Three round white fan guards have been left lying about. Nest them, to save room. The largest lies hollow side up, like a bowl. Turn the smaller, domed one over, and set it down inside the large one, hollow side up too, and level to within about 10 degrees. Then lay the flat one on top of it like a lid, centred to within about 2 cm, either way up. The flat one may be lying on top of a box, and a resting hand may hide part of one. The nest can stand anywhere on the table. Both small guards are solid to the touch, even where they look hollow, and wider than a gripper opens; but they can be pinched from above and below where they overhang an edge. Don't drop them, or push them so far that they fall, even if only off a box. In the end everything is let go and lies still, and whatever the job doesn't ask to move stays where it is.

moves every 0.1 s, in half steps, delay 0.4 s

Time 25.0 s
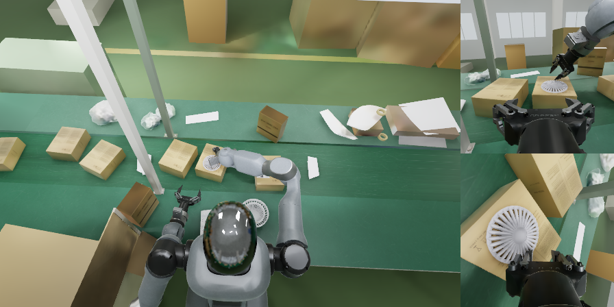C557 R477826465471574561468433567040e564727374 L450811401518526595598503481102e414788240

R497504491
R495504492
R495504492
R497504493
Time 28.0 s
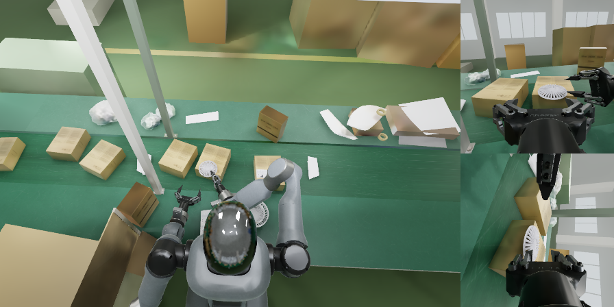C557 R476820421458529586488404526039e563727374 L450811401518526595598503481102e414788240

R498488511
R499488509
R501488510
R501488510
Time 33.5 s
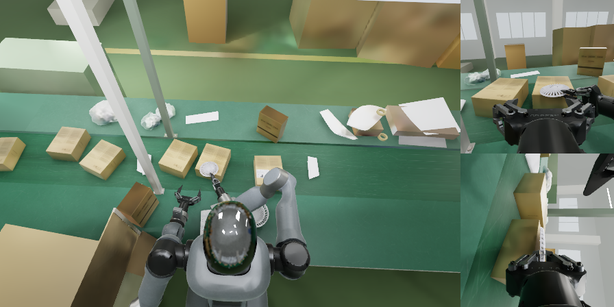C557 R474826426457518588492402516013e563741372 L450811401518526595598503481102e414788240

R578468432493480496490
R578474432493480493490
R577476433493480493490e565430471
R577478433493480493490e562434467
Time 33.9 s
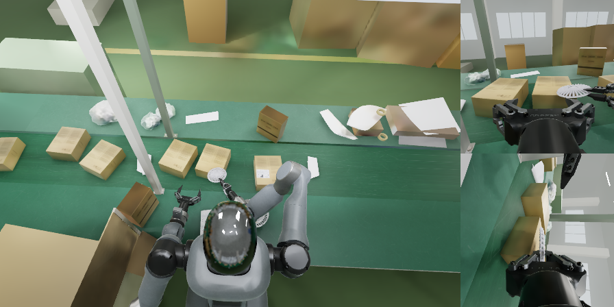C557 R489821413447525581487403521012e575726372 L450811401518526595598503481102e414788240

R582478437494482494490
R579478434495480492490
R580482436494480491490
R579480437494480491490e522436467
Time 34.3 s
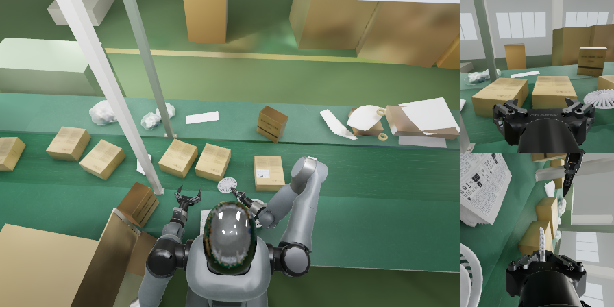C557 R506819397438536570477407527012e586711368 L450811401518526595598503481102e414788240

R579480437495480490490e523442465
R575482444497484491490
R568484447498484492490
R550484461499488497490
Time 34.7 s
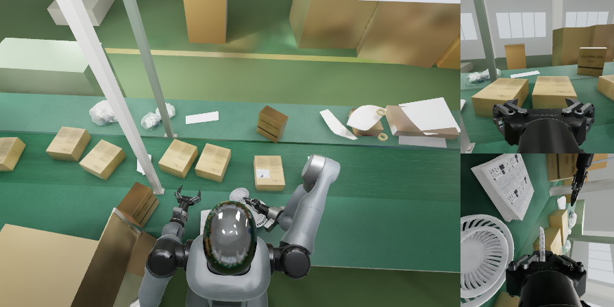C557 R524819381432545557466411530012e591698362 L450811401518526595598503481102e414788240

R534486474503494499490e522486481
R511486490e523492484
R497486505
R487486508504498505490
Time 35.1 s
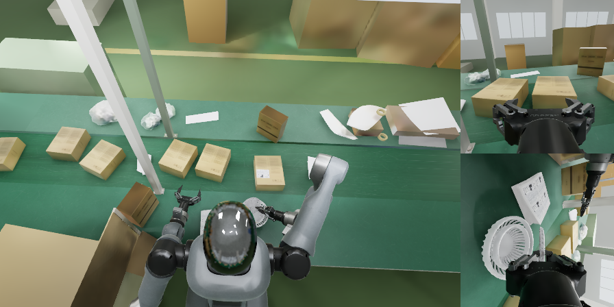C557 R540818368430554546456416530012e594690357 L450811401518526595598503481102e414788240

R488486507504498505490
R488486507504496505490
R488486507505496503490
R493490507
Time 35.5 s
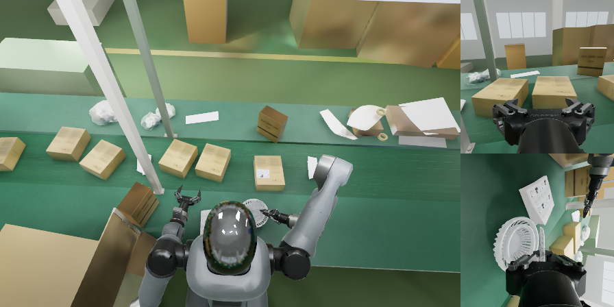C557 R544818365430555546454417530012e596689355 L450811401518526595598503481102e414788240

R495494504
R496496502
hold
hold
hold
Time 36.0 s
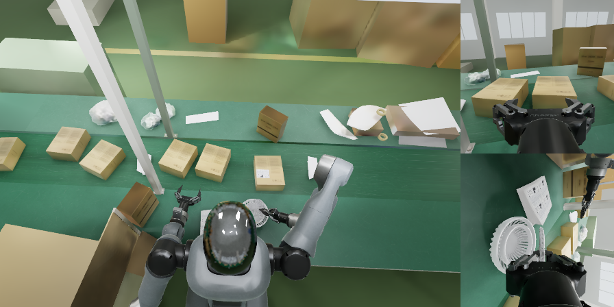C557 R543817366429553546455415529012e596689355 L450811401518526595598503481102e414788240

hold
R500516500
R501532503
R502536501
R502532501
R502524501e517522499
R503518499e517516497
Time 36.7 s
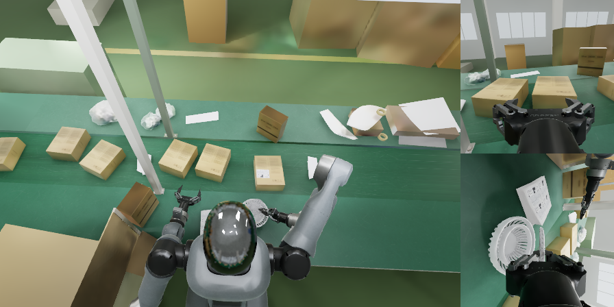C557 R542818366428553546455415528012e597690356 L450811401518526595598503481102e414788240

R502510501
R503506499
R503504499
R501504498
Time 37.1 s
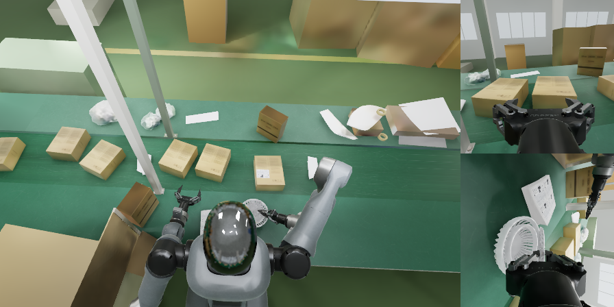C557 R542823366428553546455415528012e599696357 L450811401518526595598503481102e414788240

R502502497
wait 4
R501502498497500501519
R501504498499500502519
R513516494500500500515
R524526489500500500505
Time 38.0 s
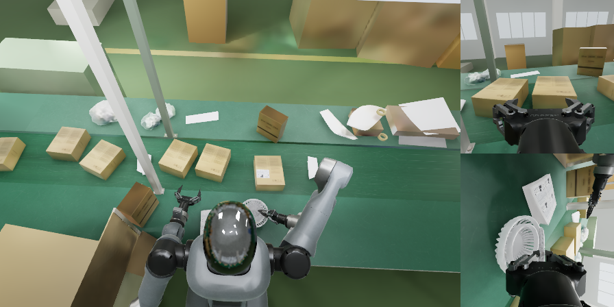C557 R543824367429553546455415528012e600697357 L450811401518526595598503481102e414788240

R529532488
R529532488
R529528488
R532524488e533522483
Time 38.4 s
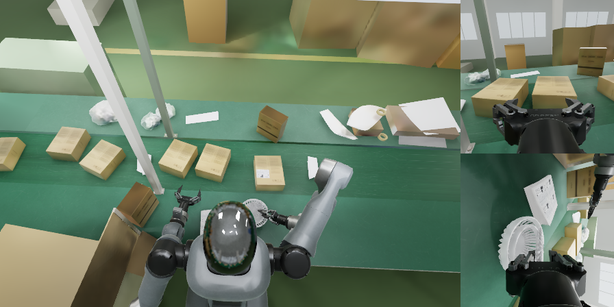C557 R544826365428553546456415528029e601699357 L450811401518526595598503481102e414788240

R540494479e536488471
R550464475
R554436473
R554424468
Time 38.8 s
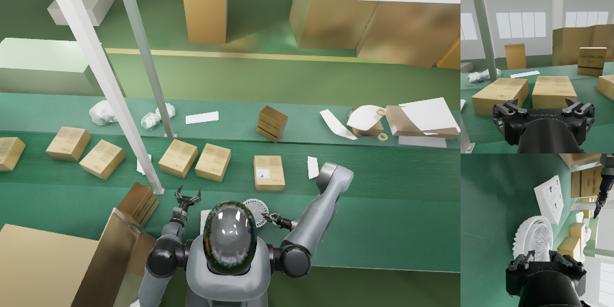C557 R549831363428553545456415528030e604705357 L450811401518526595598503481102e414788240

R533452483e516444460
R511486498e519474472
R501496506
hold
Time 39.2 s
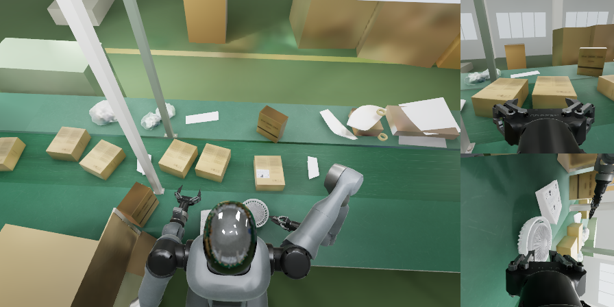C557 R559823356428552545456415528030e609698351 L450811401518526595598503481102e414788240

hold
hold
hold
hold
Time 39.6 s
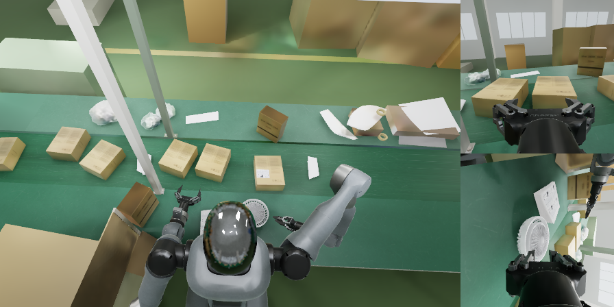C557 R562820355428553546455415528030e611692346 L450811401518526595598503481102e414788240

hold
hold
hold
hold
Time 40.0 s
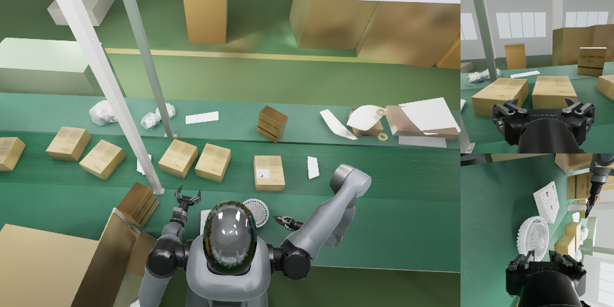C557 R562820355428553546456415528030e611692346 L450811401518526595598503481102e414788240

hold
hold
hold
hold
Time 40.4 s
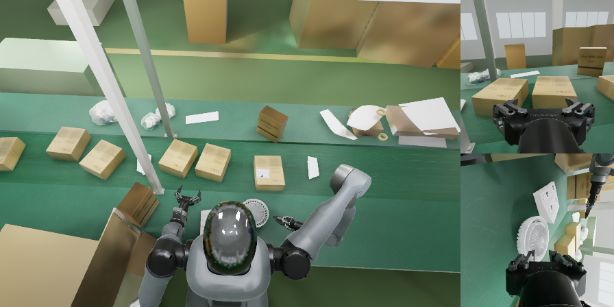C557 R562820355428553546456415528030e611692346 L450811401518526595598503481102e414788240

done
